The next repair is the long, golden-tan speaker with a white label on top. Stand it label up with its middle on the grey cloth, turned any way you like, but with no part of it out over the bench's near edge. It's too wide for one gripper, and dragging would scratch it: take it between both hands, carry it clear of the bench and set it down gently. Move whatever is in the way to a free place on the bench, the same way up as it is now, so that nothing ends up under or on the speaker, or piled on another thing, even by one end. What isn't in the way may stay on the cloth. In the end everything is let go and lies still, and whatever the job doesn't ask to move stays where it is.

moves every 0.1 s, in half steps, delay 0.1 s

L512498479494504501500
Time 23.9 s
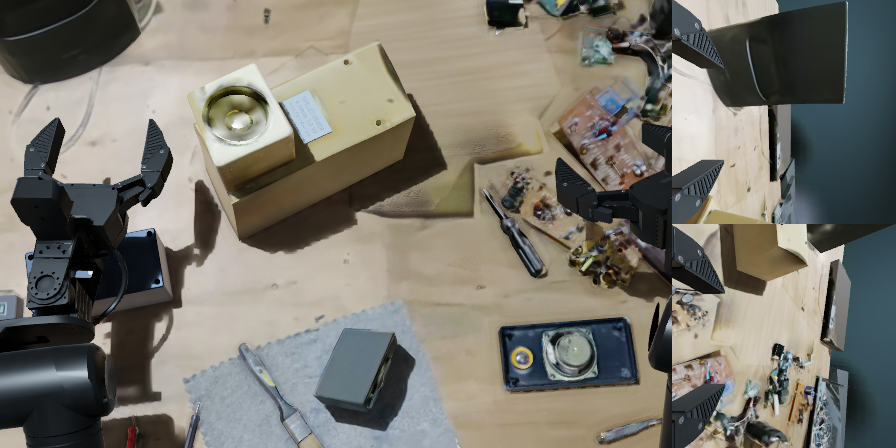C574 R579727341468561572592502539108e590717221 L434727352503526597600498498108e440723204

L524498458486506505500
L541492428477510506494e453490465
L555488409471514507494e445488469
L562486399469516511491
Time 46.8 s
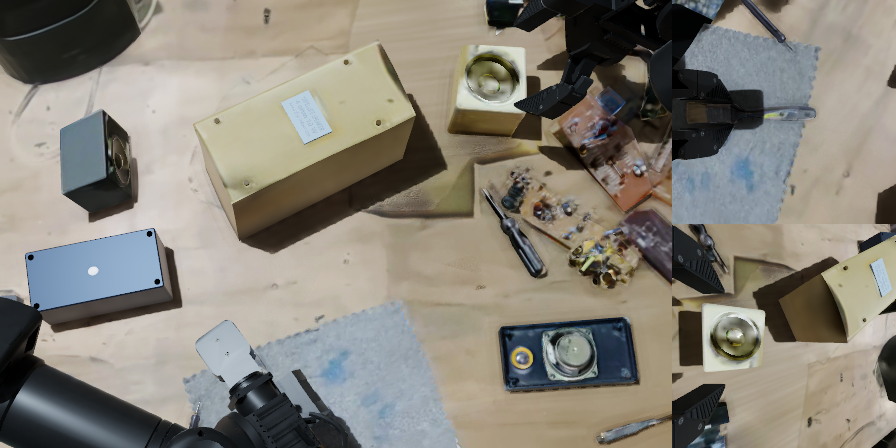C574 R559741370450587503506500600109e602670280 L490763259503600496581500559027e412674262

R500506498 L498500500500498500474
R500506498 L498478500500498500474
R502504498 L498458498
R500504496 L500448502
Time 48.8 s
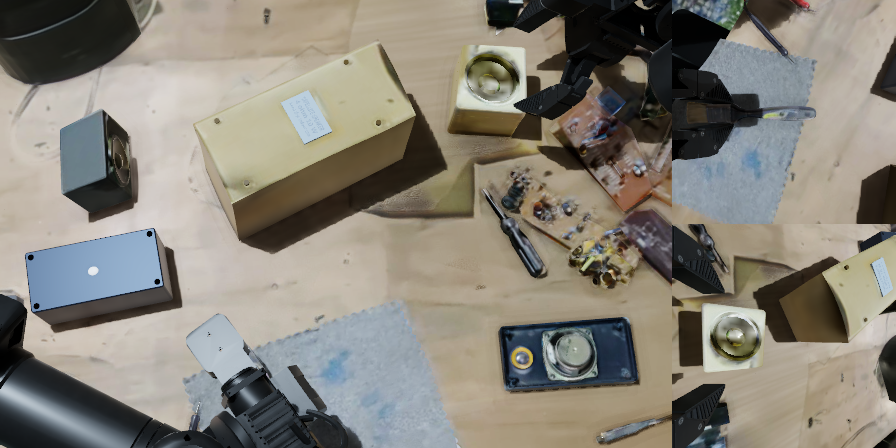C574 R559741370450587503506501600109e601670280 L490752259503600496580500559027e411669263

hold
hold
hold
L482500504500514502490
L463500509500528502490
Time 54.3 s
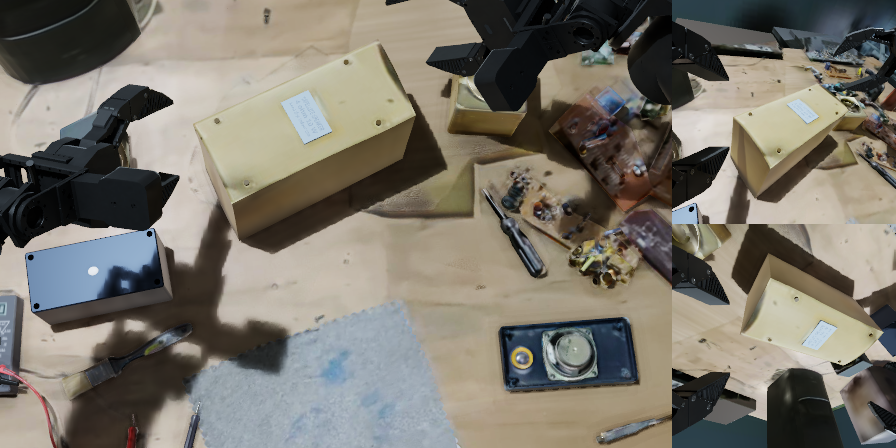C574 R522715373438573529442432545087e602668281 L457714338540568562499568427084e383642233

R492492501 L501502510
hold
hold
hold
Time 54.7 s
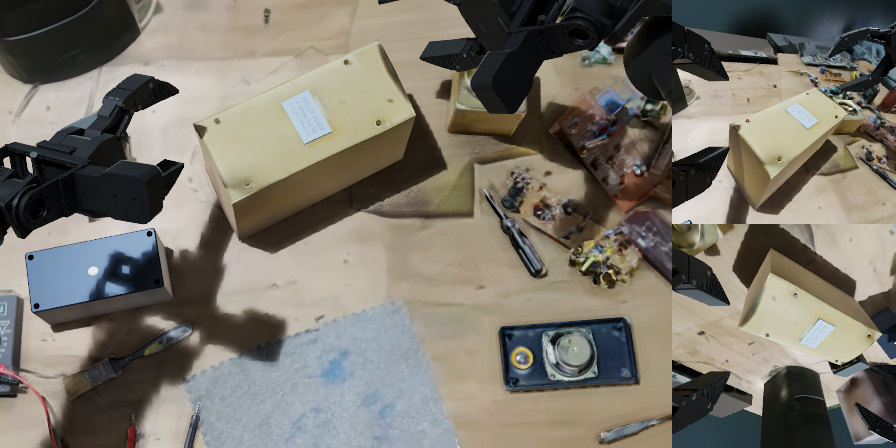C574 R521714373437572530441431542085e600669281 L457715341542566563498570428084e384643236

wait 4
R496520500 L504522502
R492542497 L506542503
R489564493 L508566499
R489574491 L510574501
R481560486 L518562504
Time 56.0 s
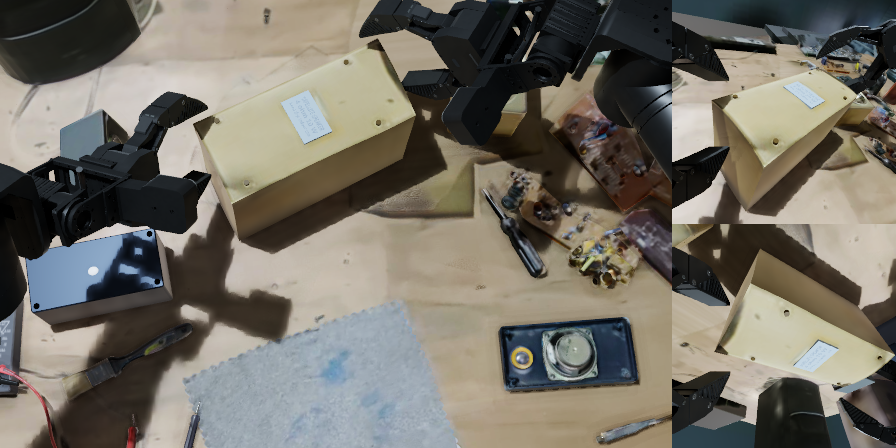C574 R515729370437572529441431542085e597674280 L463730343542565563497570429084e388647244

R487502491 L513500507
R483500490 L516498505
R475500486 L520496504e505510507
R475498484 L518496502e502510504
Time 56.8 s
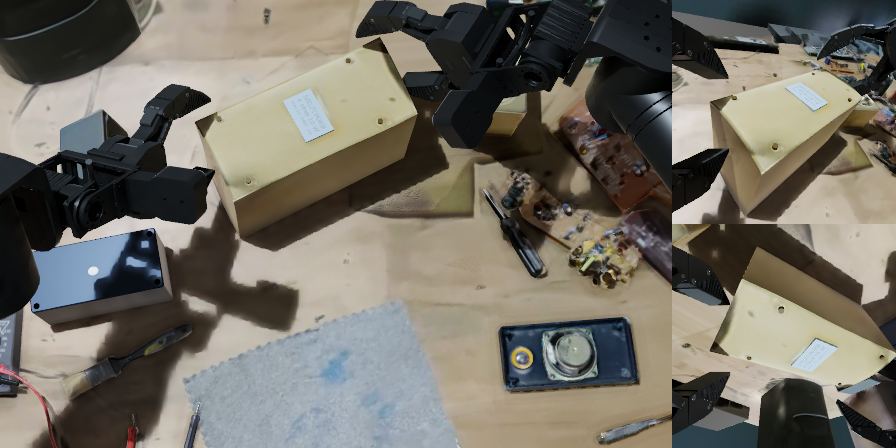C574 R515729371439572531441432543087e598675280 L463731345540566563498570428088e390649246

R475498484500494504500 L516494498
R475498484500494504500 L516494498
R475498484500494504500 L516494498
R475498484500494504500 L516494498
R475498484500494504500 L516494498
R476498482500494504500 L516494498
R476498482498494504500 L516494498
R475498484498494504500 L516494498
R475498484500494504500 L516492498
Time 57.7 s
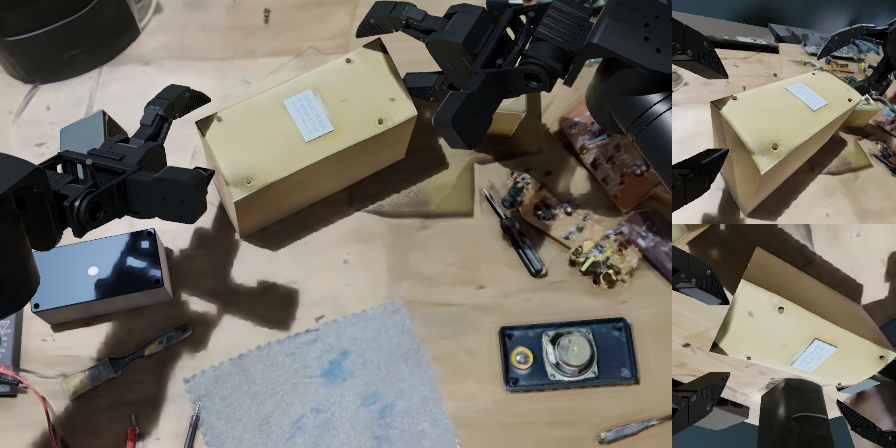C574 R515729371439572532441431543087e598675280 L463731345540566563498570428088e390649246

R475496484500494504500 L516492498
R475496484500494504500 L516494498
R472492481498494504500 L520488498
R466488479498494504500 L524482500
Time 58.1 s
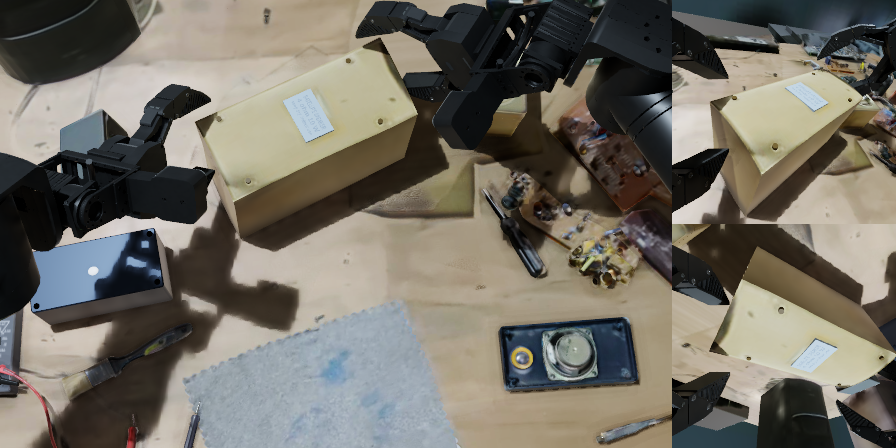C574 R515730370439572531441431543087e598675280 L463731345540567563498569428088e390648246

R462478478500494504500 L526476500
R460470478499494506500 L528468503502504496500
R460460480501494508500 L528456503504506496500
R458452482501492508500 L528444505507506495500
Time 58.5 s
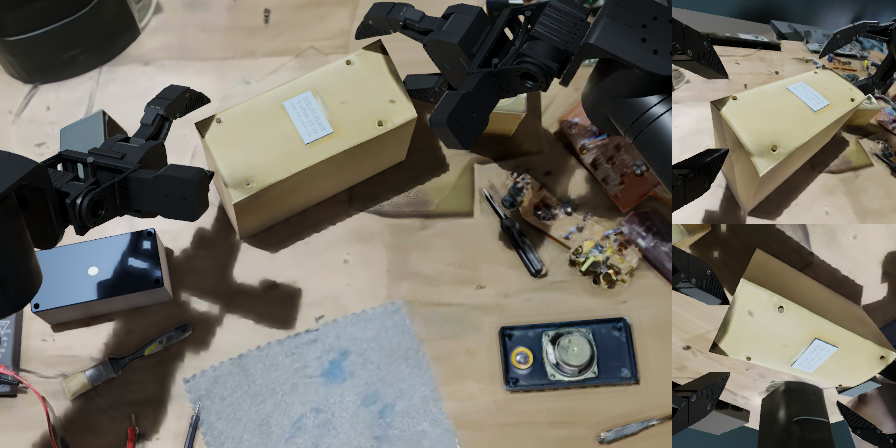C574 R515729370441574532440433544087e599675279 L463731345539568562498568427088e390648246

R460442480501492508500 L525430508507504495500
R459430482501492510500 L526424506507504495500
R462430476501492510500 L528422503507506495500
R463436470501492510500 L527430494506506497500
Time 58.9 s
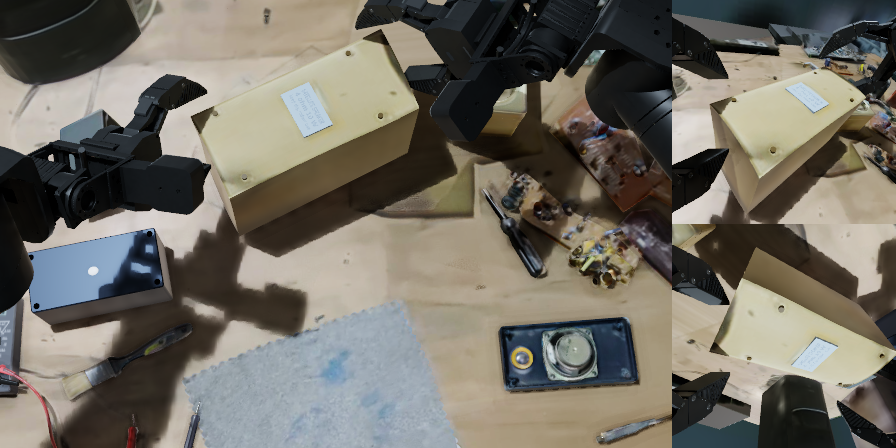C574 R515721369441574532440433544087e602673279 L463723344539568562498568427088e388645244

R466450451501494510500 L528442481506508497500
R470462435499496508500 L531452467507510495500
R474478415497496508500 L531464453505512494500e479508466
R473482405497496510500 L531474445504514496500
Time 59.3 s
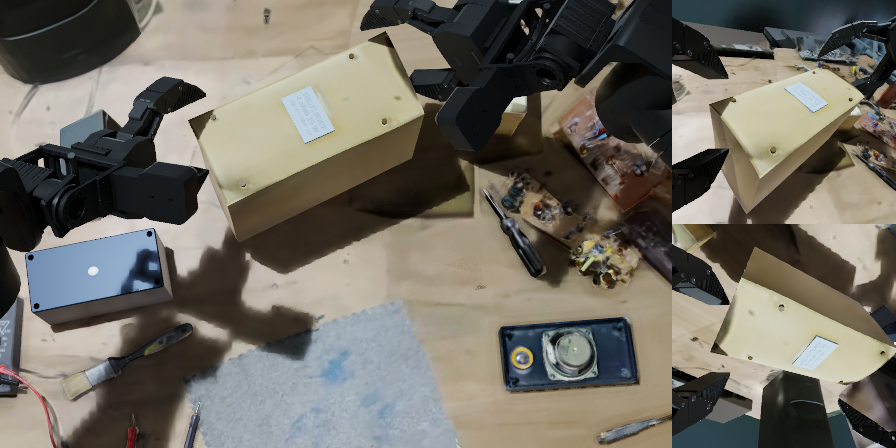C574 R516715363441574533442433546087e609672274 L464718339541568561496568427088e386644239

R473486419499494510500 L530476457504512496500
R473486419499494510500 L530476455504512496500
R476484411497496510500e538508457 L529476446506512497500
R479486406497496510500e538504455 L532478441505512494500
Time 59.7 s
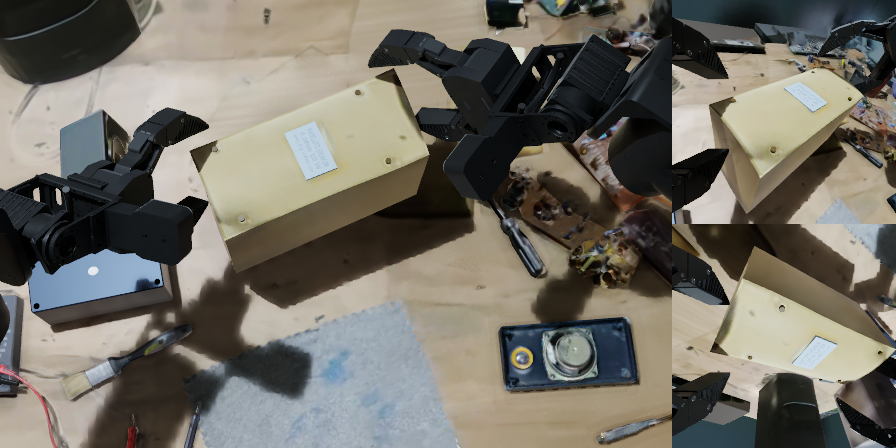C574 R518715351441573535444432548087e618672266 L465717329544568559492568427088e382646232

R479488404497496510500 L532480441504512496500
R481488402497498510500 L532478441504514496500
R481488404497496508500 L532480441502514496500
R481490404497496508500 L530480441504514496500
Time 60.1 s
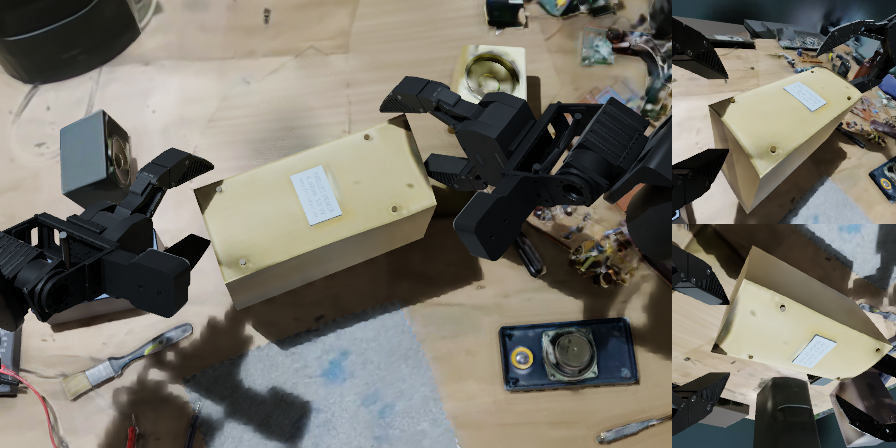C574 R521715337441572536448432551088e627669256 L467717318547568556488568428088e379647224

R483488404497498510500 L532480439504514496500
R485490402497498508500 L532482437503514494500
R485490402497496508500 L532480437505514494500e492520455
R483488402497496508500 L530482437504514496500
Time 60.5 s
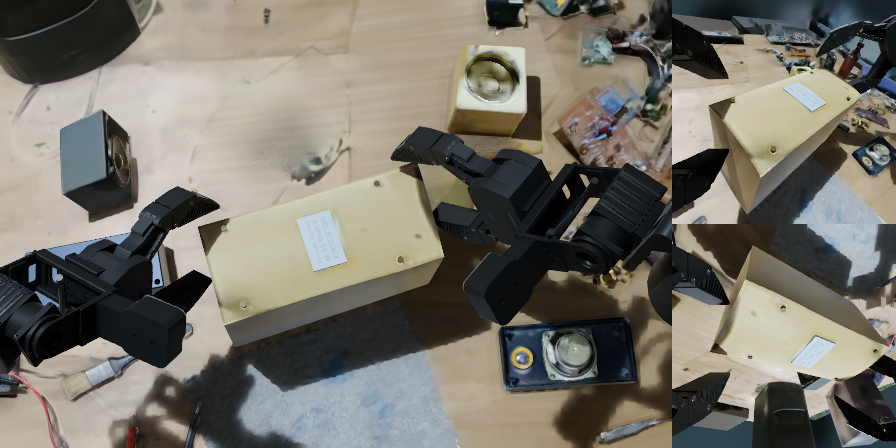C574 R523715322442572538451432554088e634662248 L469717306551567554484569429088e377650215

R487490404495498508500 L534484435502514496500
R487490404497498508500 L532484435502514496500
R487492402497498508500 L532486433503514494500
R484492416495496508500 L529488444501512494500
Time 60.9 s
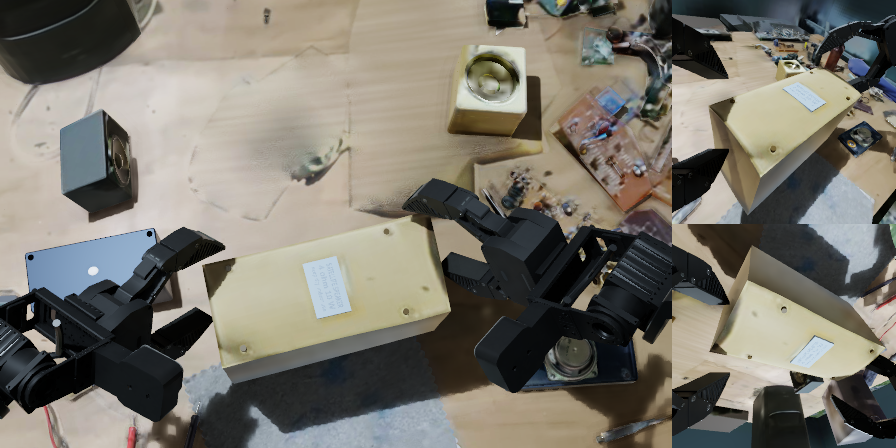C574 R526715308442571540454431556088e639651240 L471716295554567551479569431088e376653206

R483498426497496508500 L529496448500510496500
R483502428499496508500 L531502449502510496500
R480524436497496506500 L530522455500510496500
R476538452497496506500 L527538466501510494500
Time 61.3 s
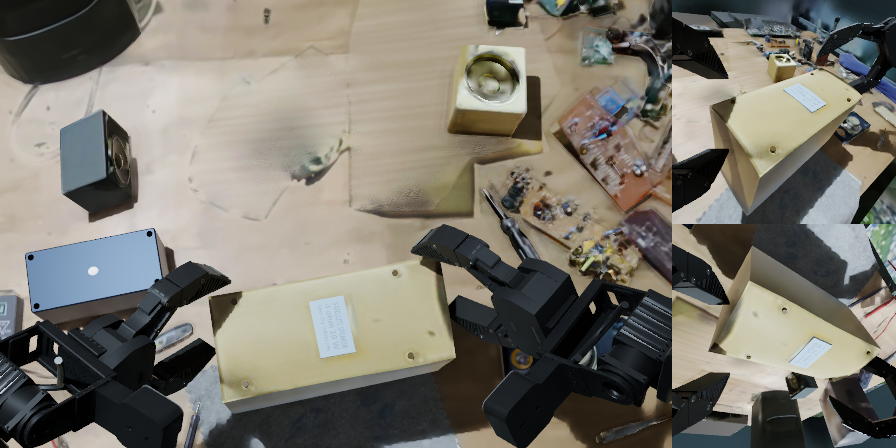C574 R527717297442571540456432558088e641643236 L472718287556567549477569432089e376655200

R473536465497494508500 L522536480501506494500
R474528473497494510500 L519530486498504496500
R478518482499494510500 L519520490500504496500
R478512482499494508500 L515514491502504496500
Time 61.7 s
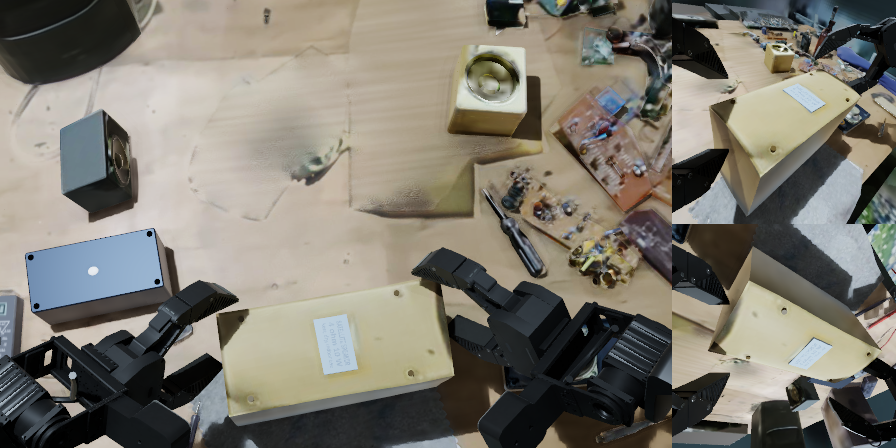C574 R528726294443572540456432559088e640647237 L473727285557567548476569432089e376656201

R483506484499494506500 L513510491502504496500
R487504489499494506500 L509510491500504496500
R491498489499496508500 L503508490
R499494492499496506500 L501504490
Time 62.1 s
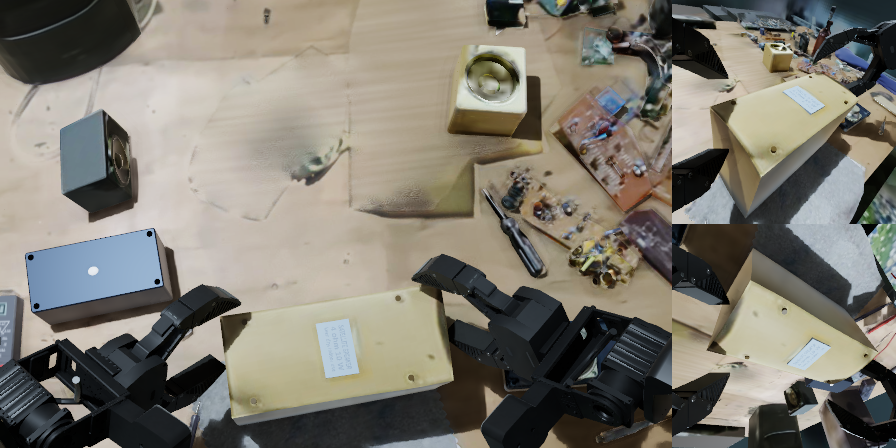C574 R528730294441571539456432558088e640647236 L473729285558566548476570433088e376656201

R518494496 L481500488
R538494504 L461498486
R557474511 L444474495
R561452512e490390473 L444448497500498500514
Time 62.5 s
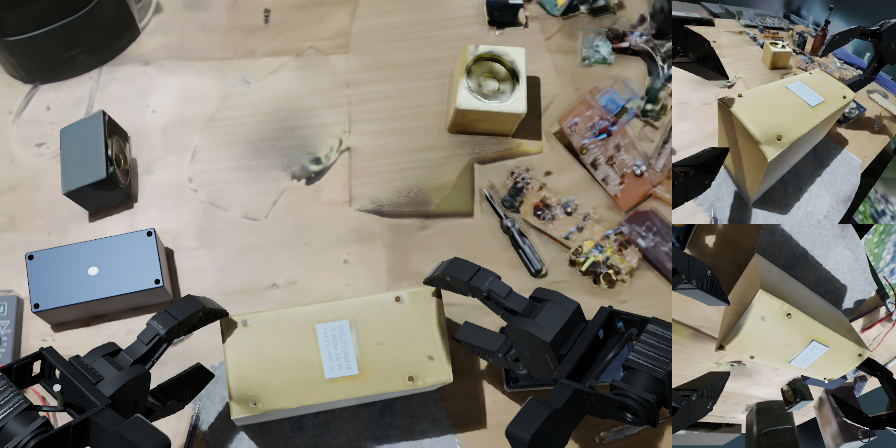C574 R532727292438569537457431558086e640638234 L468729282559566546475570433086e377657194

R553424515e481380464 L452420501e510488441
R545414512 L458406502502498500496e511484451
R523442510 L476442500504500502491
R509478509 L494482503504500500490
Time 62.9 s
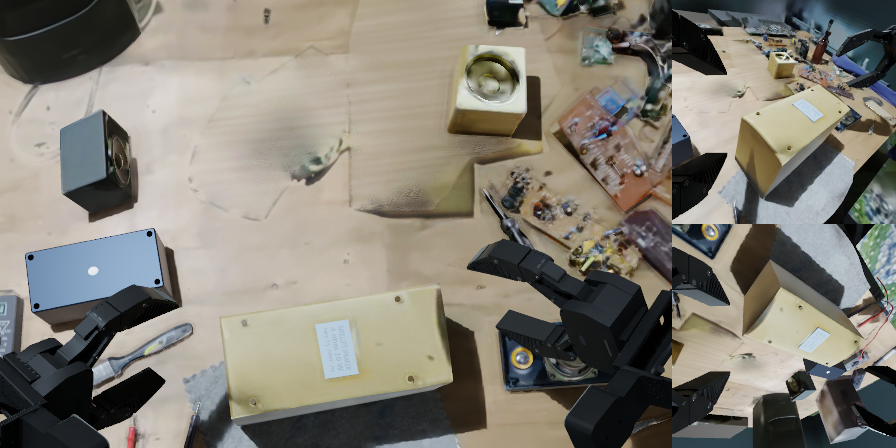C574 R542714294439570537456431558085e638619227 L459714281559566547476570432093e379655183

L502498500500500500495
hold
hold
hold
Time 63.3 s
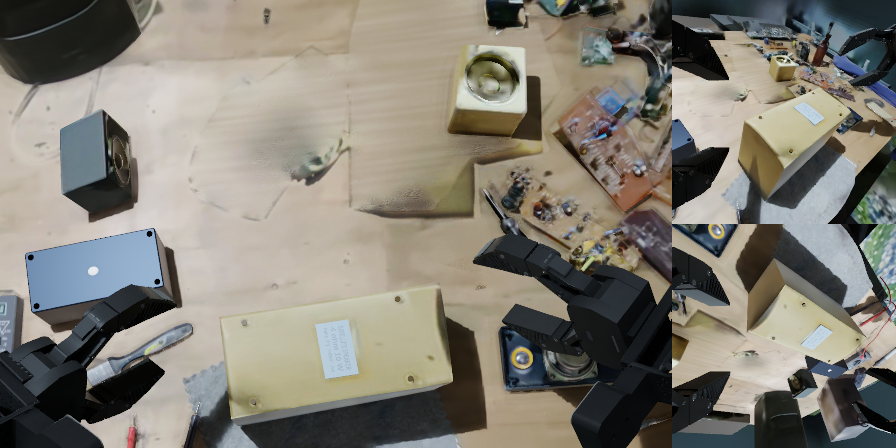C574 R542712295439570537456431557085e637617225 L459713281559565548476570433086e379655182

hold
hold
hold
hold
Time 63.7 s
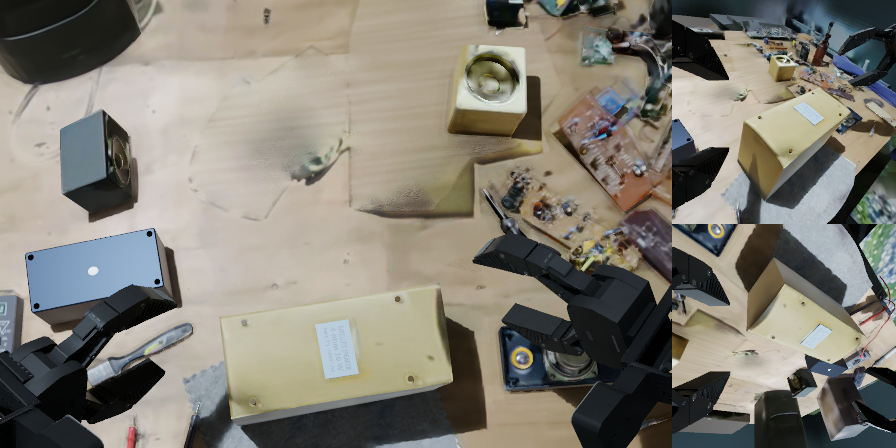C574 R542712295439570537456431557085e637617225 L459713281559566547476570433086e379655182

hold
hold
hold
hold
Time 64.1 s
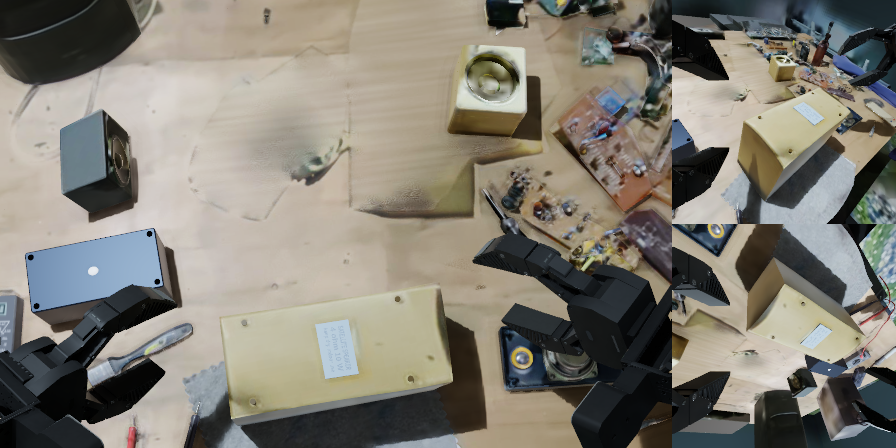C574 R542712295439570537456431557085e637617225 L459713281559566547476570433086e379655182

hold
hold
hold
hold
